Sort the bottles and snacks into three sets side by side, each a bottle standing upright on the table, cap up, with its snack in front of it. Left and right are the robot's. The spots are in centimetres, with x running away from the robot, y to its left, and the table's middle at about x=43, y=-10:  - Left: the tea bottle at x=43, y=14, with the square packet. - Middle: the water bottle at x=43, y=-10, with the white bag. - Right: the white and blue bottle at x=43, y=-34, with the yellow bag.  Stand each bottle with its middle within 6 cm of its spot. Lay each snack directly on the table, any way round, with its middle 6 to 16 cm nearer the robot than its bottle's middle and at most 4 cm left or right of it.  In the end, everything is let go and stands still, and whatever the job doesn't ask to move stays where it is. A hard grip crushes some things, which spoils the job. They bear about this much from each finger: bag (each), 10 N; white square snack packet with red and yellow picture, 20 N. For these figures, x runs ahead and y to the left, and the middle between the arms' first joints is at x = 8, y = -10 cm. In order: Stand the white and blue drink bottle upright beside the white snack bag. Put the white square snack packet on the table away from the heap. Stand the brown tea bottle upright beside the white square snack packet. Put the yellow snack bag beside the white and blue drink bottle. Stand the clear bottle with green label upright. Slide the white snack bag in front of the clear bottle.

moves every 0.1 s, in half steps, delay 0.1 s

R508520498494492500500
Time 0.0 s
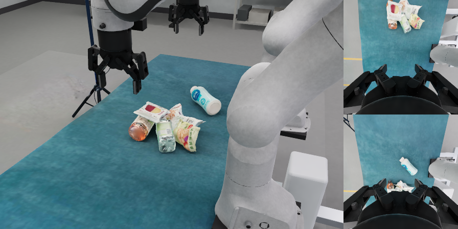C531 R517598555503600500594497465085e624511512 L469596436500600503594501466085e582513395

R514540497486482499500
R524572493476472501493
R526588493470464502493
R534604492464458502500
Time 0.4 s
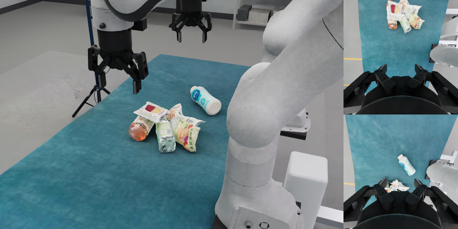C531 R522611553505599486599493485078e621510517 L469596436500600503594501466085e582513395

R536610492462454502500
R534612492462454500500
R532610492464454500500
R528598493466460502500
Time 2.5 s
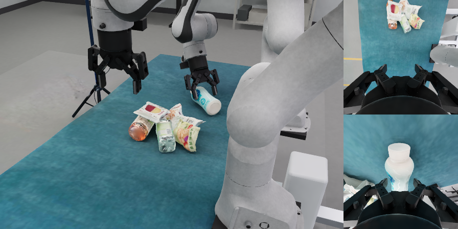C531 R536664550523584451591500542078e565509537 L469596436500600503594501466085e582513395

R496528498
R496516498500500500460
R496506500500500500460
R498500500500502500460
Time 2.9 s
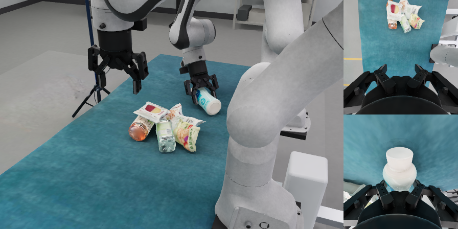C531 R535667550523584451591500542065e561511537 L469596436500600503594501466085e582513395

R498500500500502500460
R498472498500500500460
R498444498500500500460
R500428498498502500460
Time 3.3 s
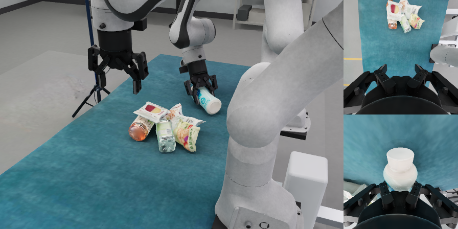C531 R535660550523584451591500542058e567509536 L469596436500600503594501466085e582513395

R504434500
R504470500
R500490500
hold
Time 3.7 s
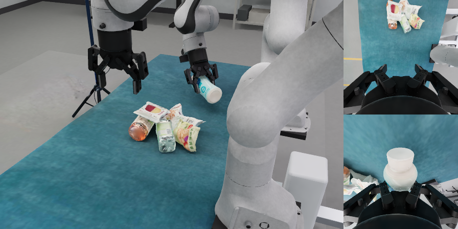C531 R535654550523584450591500542058e577506536 L469596436500600503594501466085e582513395

hold
hold
hold
R492488500510504500490
R486480501520508501490
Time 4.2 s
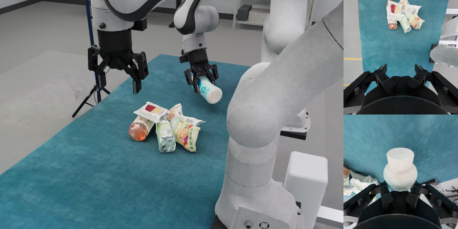C531 R534653550522586453592498540058e583505535 L469596436500600503594501466085e582513395

R476462503538512502490
R472454505546516502490
R466450508554518503490
R467454510554520501490
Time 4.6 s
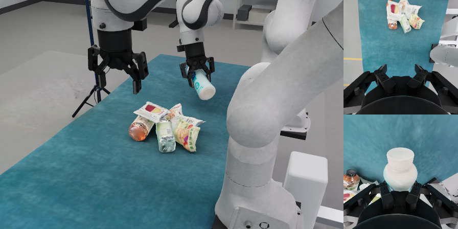C531 R528645551517596477595490528058e595504531 L469596436500600503594501466085e582513395

R467464512556520501490
R463470512556520501490
R463478512556520503490
R463484514556520503490
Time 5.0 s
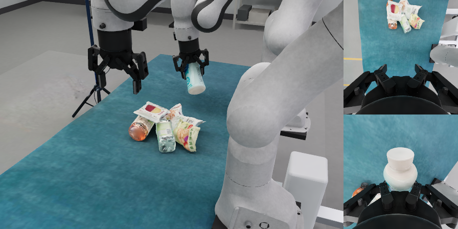C531 R520638553515598514598484508058e600504523 L469596436500600503594501466085e582513395

R459494514556520503490
R459502514556520501490
R455510514556520501490
R457514514556520501490
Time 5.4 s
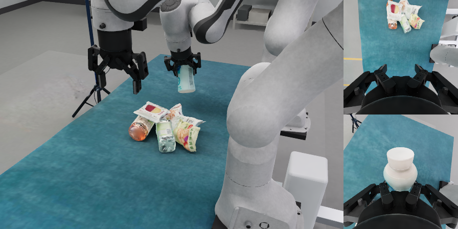C531 R513638555519585549598486486058e587505521 L469596436500600503594501466085e582513395

R457524512556520501490
R455532510556520503490
R460538508548516502490
R466538508540514500490
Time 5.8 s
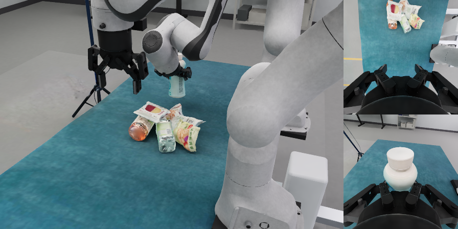C531 R505644557527562574595497469058e563510525 L469596436500600503594501466085e582513395

R482534505522508501490
R490528503508502500490
R500520502
R502514504
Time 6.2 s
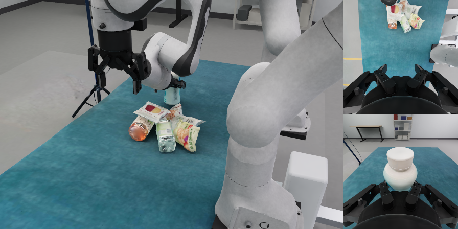C531 R503650558530555578594500465058e548517528 L469596436500600503594501466085e582513395

R500518500
R498518500
R498510500
hold
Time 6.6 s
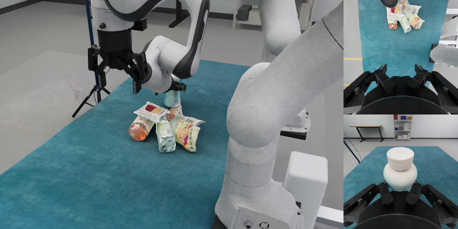C531 R503654558529555578594500465058e546518529 L469596436500600503594501466085e582513395

R500498502500498500527
R500498502500498500527
R500498502500498500527
R502502500500500498520
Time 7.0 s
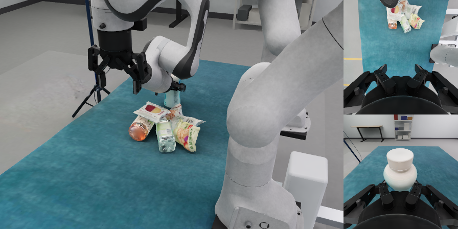C531 R503653558529554579594500466073e546518529 L469596436500600503594501466085e582513395

R502504498500500498512
hold
hold
hold
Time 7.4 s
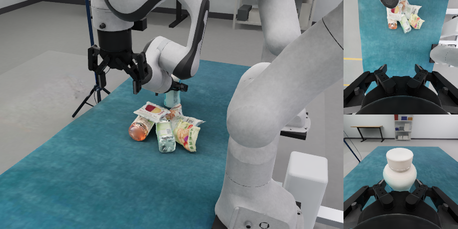C531 R503653558529554579594500466085e546518528 L469596436500600503594501466085e580512395

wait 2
R491490480 L482510507
R484478457 L465520514
R472452426 L435538525
R470432412 L418546532
R470440410481500515500 L414546534
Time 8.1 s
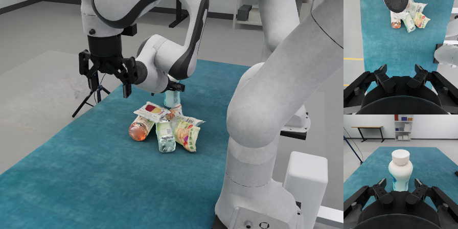C531 R498645545529554579594500466085e551515524 L458602440499600502594502467085e569508399

R474458413462498530500 L420544532
R482488423448496539500 L443530525
R488508423448494541500 L459522518
R484524415446494543500 L484508509
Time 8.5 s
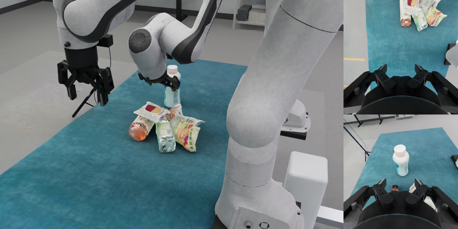C531 R491642524506585553593515465085e569507520 L445610445499600502594501466085e552505405

R484520417446496543500 L496500504
R484514425450496542500
R485514431454496538500
R491514449467498526500
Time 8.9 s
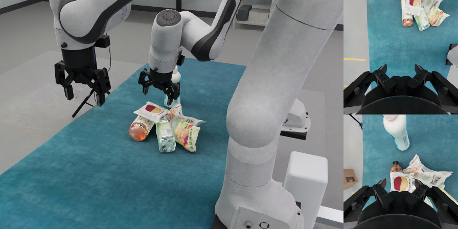C531 R488644509481595523588527461085e578505518 L444609445499600502594501466085e551505406

R492508466477496519500
R495504486490498509500
R500502496
R502502504
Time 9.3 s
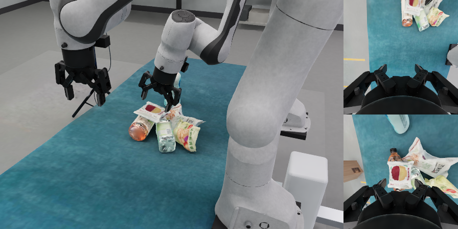C531 R486645505473595513586530459085e577505519 L445609445500600502594501466085e551505406

hold
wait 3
R500514508496500506500
R497526516489498513500
R495536516489498511500
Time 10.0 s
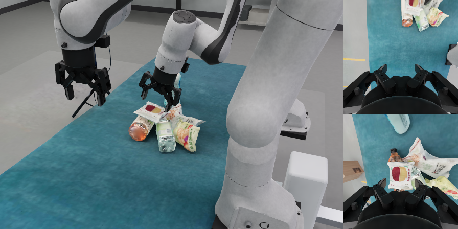C531 R487648507468594509585533458085e573506522 L445609445500600503594501466085e551505406

R490532509494500506500
R482522501
R486520497
R492522504
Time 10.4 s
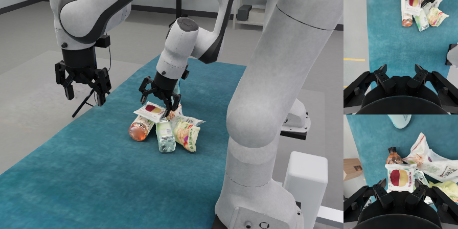C531 R484653507466594508584534457085e565508527 L445609445500600503594501466085e551505406

R490524503
R494514502500500500494
R498506498500500500494
hold
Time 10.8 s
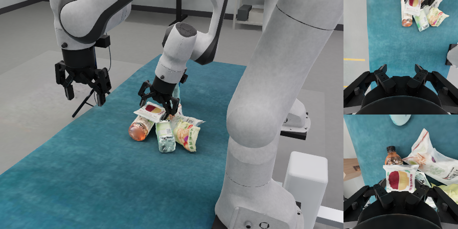C531 R483655507466594507584534458079e562510528 L445609445500600503594501466085e551505406

hold
R500486502
R500470502
R500452502
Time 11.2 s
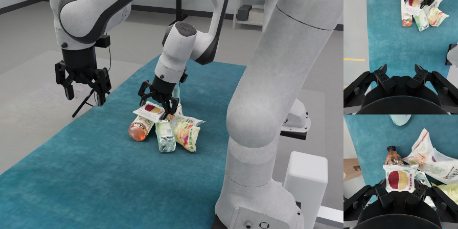C531 R483653508466594508584534457079e565508527 L445609445500600503594501466085e551505406

R504448498
R504456500
R504464500
R502482498
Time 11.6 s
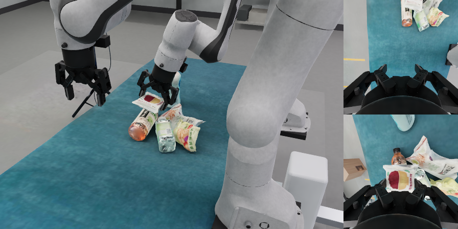C531 R483644508466594508584534457079e575505521 L445609445500600503594501466085e551505406

R502494500
hold
hold
hold
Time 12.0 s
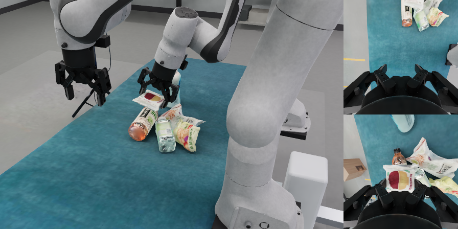C531 R483643508466594508584534457079e578505520 L445609445500600503594501466085e551505406

hold
R499500476500494498500
R500502454500490496500
R500504416500486492500
R501506398502482490500
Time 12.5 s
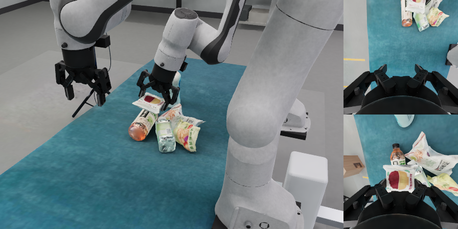C531 R484643499468595506588532464079e576505519 L445609445500600503594501466085e551505406

R500512382503478488500
R500516380503478488500
R498522380503478488500
R498526378503478488500
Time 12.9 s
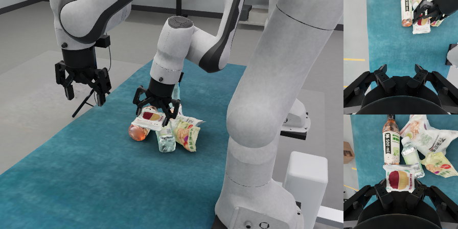C531 R485647470476597502595524482079e565509516 L445609445500600503594501466085e551505406

R498534380503478488500
R498538384500478490500
R498544386502478490500
R498548386502478490500
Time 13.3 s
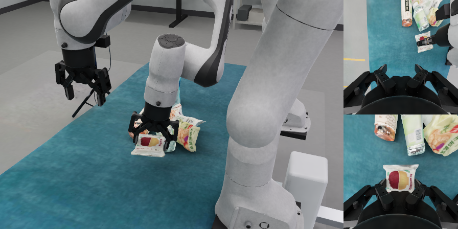C531 R485654449483599499598517497079e551516513 L445609445500600503594501466085e551505406

R497552400502482492500
R492552416502486494500
R494548460502492496500
R495542484
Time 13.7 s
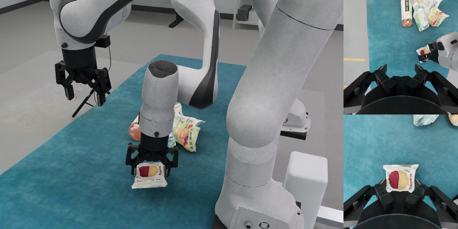C531 R486665431489599499599511508079e539526507 L445609445500600503594501466085e551505406

R496532504
R498526502
R498512496
R500508498
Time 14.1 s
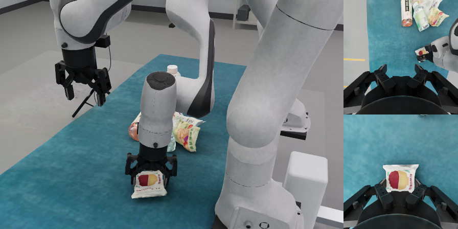C531 R485670432488599499599512508079e536530505 L445609445500600503594501466085e551505406

R500506498500500500506
R500506498500500500506
R500506498
hold
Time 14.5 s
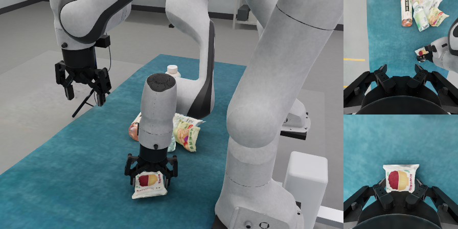C531 R485671432488599499599512508085e535530504 L445609445500600503594501466085e551505406

hold
hold
R500486500500500504500
R500472500500500508500
R502460502500500508500
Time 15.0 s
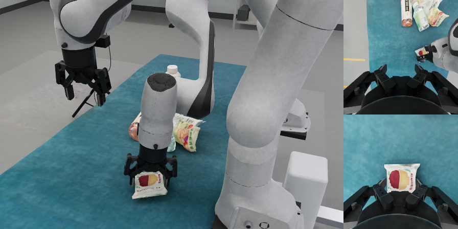C531 R485667431485599499598515508085e538528505 L445609445500600503594501466085e551505406

R504458502500500506500
R499448522
R496434540
R490426584500500496500
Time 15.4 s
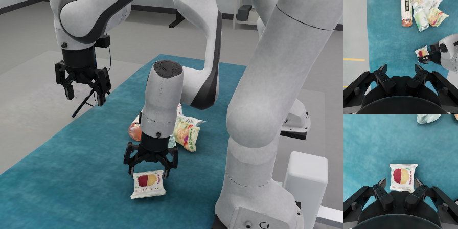C531 R483658435482598499598518508085e545521508 L445609445500600503594501466085e551505406

R489430608
R488440626500500494500
R488444622
R490446618500500496500
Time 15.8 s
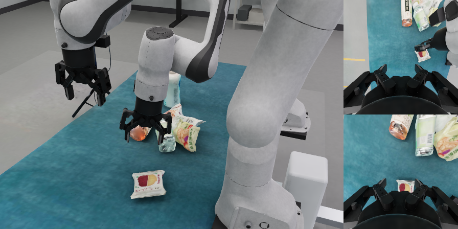C531 R479644459485599499599515508085e559511516 L445609445500600503594501466085e551505406

R490448620500500496500
R492450624500498494500
R494452624498498494500
R498454624
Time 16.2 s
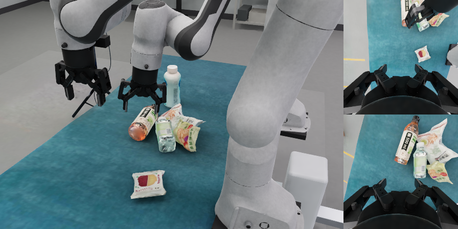C531 R476632488487599499599513508085e576506516 L445609445500600503594501466085e551505406

R502458624500500496500
R506462626
R508462627500498494500
R514464629 L509514520496500502500
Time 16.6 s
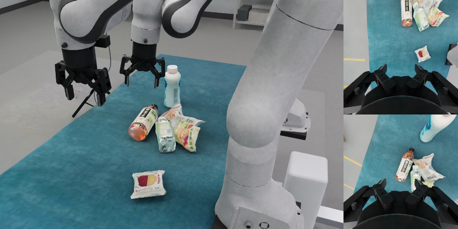C531 R476624515489599500599511508085e585504515 L445610446500600502594501466085e550505407

R516466625498500494500 L520526541492498502500
R520468623 L534548576484498505500
R524470625498500496500 L540560590480496507500
R530472628500498496500 L545568604478496507500
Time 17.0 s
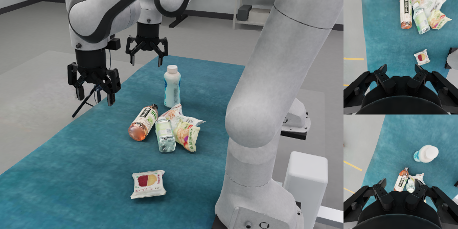C531 R479618538491600499599509507085e589504517 L452618459497600493595500467085e547505410

R532476626500498494500 L545568606478496507500
R536478624 L543566606478496507500
R538480624498500496500 L543566606478496509500
R544486622500498494500 L545566606478496507500
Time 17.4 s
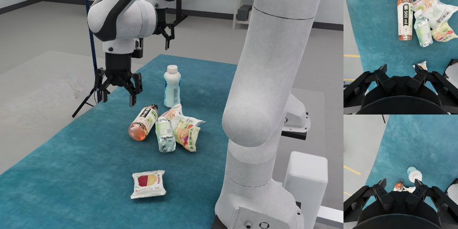C531 R488613568494600500600506507085e590504520 L465633483493597476595499470085e533508423

R546488622500498494500 L543566608478496507500
R550492621 L539562602480494507500
R554492621498500496500 L535558594480496507500
R558494619 L525540569486498505500
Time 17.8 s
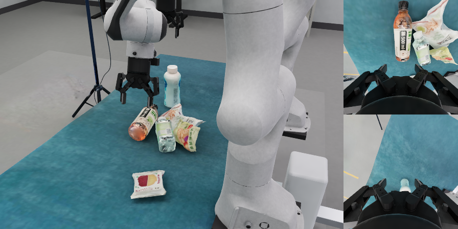C531 R497611591496600500600504507085e588504525 L473645501490593463596499472085e521515435

R554494617498498494500 L515528551490498503500
R553496609 L501510520
R549496601 L496502504
R532498572500500498500 L494500498
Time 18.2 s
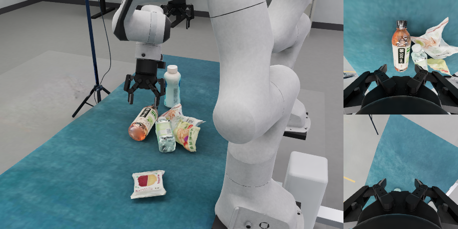C531 R509610617499600500600501507085e585504532 L475648508490591459596499473085e516520443

R524498549 L496500498
R507498518
R504498504
hold
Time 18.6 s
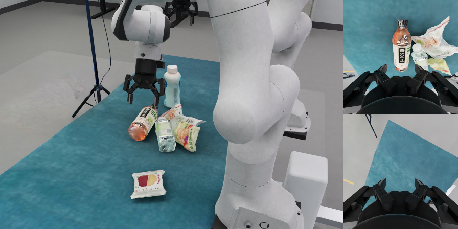C531 R511609621500600500600500507085e583505535 L475648508489591459596499473085e516520443

R500502496
R500502496
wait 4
L500522502
L498540502
L498562502
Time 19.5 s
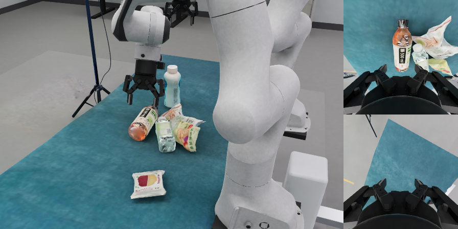C531 R511610621500600500600500507085e583505535 L475654507489591459596499473085e514522445

L498566504
L498554504
L500546504
L498532504
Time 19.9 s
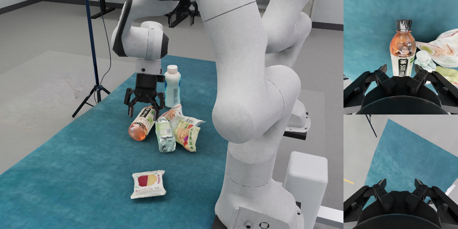C531 R511610621500600500600500507085e583505535 L475664508489591459596499473085e511527449

L498528504
L498516502500500502460
L500506502500500502460
L502500502500500500460
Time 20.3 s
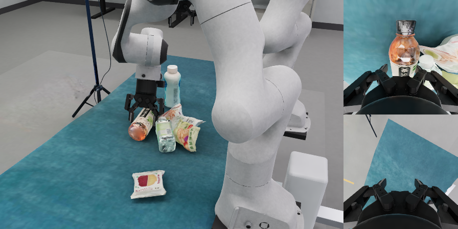C531 R511610621500600500600500507085e583505535 L475667508489591459596500473071e509529450

L498498502500500500460
L498472500500500500460
L498444500500500500460
L500426498498500500460
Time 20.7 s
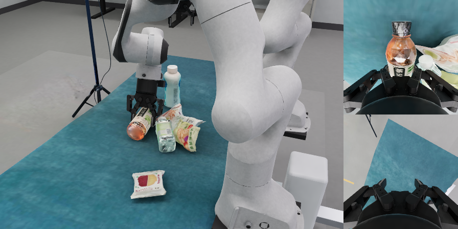C531 R511610621500600500600500507085e583505535 L474662508488591460596500473062e511526449

L504428498
L506466500
L502490500
hold
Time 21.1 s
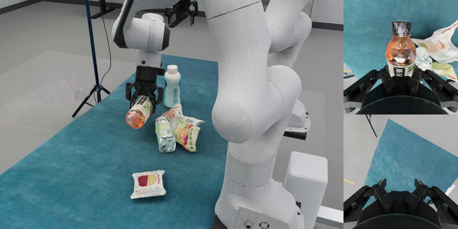C531 R511610621500600500600500507085e583505535 L475656508488590459596500473062e514523446

L500494502
L500492502
L502494500
hold
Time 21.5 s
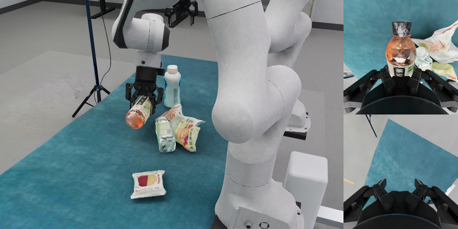C531 R511610621500600500600500507085e583505535 L475655508488590459596500473062e514523446

hold
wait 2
L499494488504508490490
L495490476507514482490
L488484453513522471490
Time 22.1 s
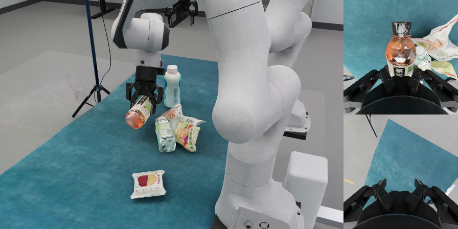C531 R511610621500600500600500507085e583505535 L474653505494592462593492465062e514520441

L489482443516532463490
L493480440518534457490
L491478437518536457490
L491480441520536457490
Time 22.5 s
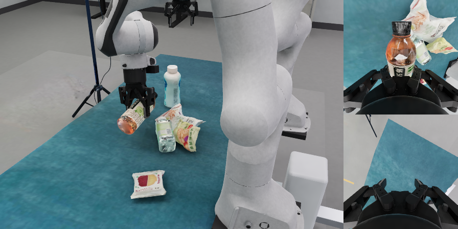C531 R511610621500600500600500507085e583505535 L472650493512595472578474444062e515516432

L491482439518536457490
L491484437518536455490
L489484439518536455490
L487486441518536455490
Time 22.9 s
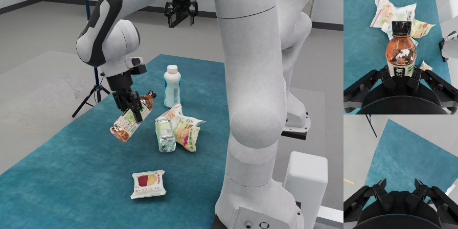C531 R511610621500600500600500507085e583505535 L470646478538590478544462419062e511515425

L487490441516536457490
L487492443516534457490
L487492439516536455490
L485494437516536455490
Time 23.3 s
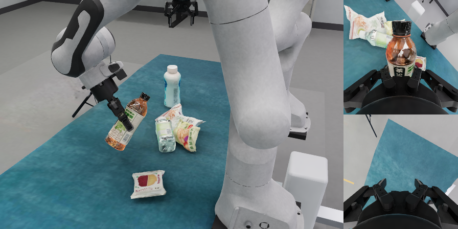C531 R511610621500600500600500507085e583505535 L468644467557579476512464408062e504519422

L483498437516536457490
L483502437516536457490
L483502435514536457490
L481504435514538457490
